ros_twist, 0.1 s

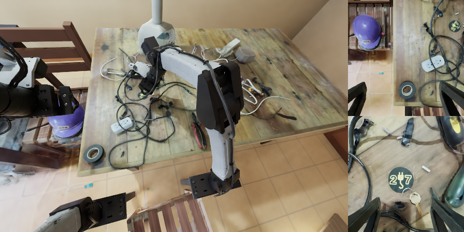R 469 -8 73, 24 33 -91, 84 -55 2, 66. L 289 248 243, 46 0 -89, 0 -100 0, 98. Camera 49 1 566, 43 -19 -88, -21 -97 11

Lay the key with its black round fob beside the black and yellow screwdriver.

right_twist: {linear: {x: 0.014, y: 0.011, z: 0.000}, angular: {x: 0.00, y: 0.00, z: 0.04}}
right_gripper: {position: 0.070}
left_twist: {linear: {x: 0.000, y: 0.000, z: 0.000}, angular: {x: 0.00, y: 0.00, z: 0.00}}
left_gripper: {position: 0.098}
